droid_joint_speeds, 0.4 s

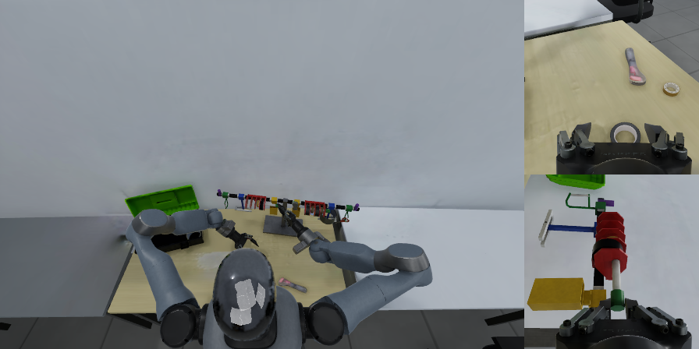R joints -139 -25 70 119 -8 -20 44, 529 -111 299, 80 59 8, -9 0 100, 18. L joints 134 56 -67 -90 -63 -22 47, 375 22 94, -32 -68 -66, -90 44 -3, 72. Camera -111 -51 1242, 68 2 -74, 0 -100 -3

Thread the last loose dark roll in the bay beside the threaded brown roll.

[0.00, 0.00, 0.00, 0.00, 0.00, 0.00, 0.00, 1.00, 0.27, 0.00, -0.11, 0.23, 0.05, -0.15, 0.14, 0.30]
